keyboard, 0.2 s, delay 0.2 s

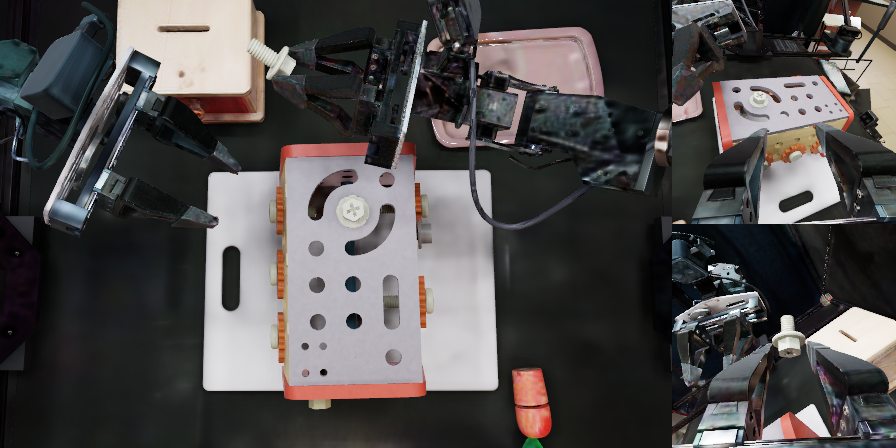R -43 458 189, -97 0 23, 20 48 85, 31. L -104 457 84, 88 32 -36, -29 -25 -93, 42. Camera 698, -1 99 12, 100 1 0

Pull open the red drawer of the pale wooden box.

R> a7 f1 w8 k7 e3 l3 x31 L> d4 f17 w2 k3 q7 j4
